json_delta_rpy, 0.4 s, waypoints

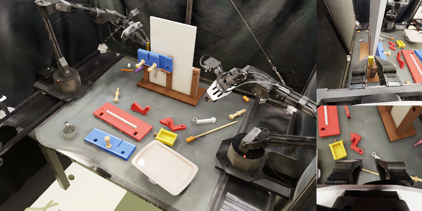R 64 -266 214, 18 55 -81, 96 -29 2, 23. L 286 152 236, -3 -92 -38, -100 1 7, 16. Camera -682 -461 855, 64 36 -68, 49 -87 0

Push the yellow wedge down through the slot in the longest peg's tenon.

{"right": {"position": {"x": 0.2, "y": -0.8, "z": 0.0}, "rotation": {"roll": 0.0, "pitch": 0.1, "yaw": 0.0}, "grip": 0.41}, "left": {"position": {"x": 0.0, "y": 0.0, "z": -4.0}, "rotation": {"roll": -0.1, "pitch": 0.1, "yaw": 1.1}, "grip": 0.00}}
